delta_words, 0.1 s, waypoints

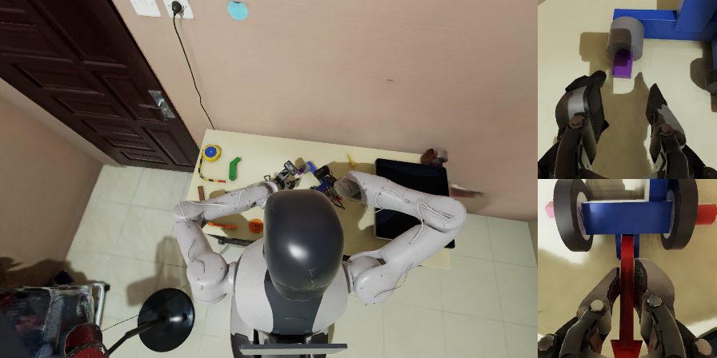R 284 1143 349, -11 98 18, 83 0 56, 12. L 118 1161 437, 64 52 57, 64 5 -77, 36. Camera 1227, -1 94 34, 100 1 0

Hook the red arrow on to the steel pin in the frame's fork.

R right 4 down 1 near 7 tipaway 4 cw 1 tipleft 4 close 12 L right 0 tipaway 0 open 1
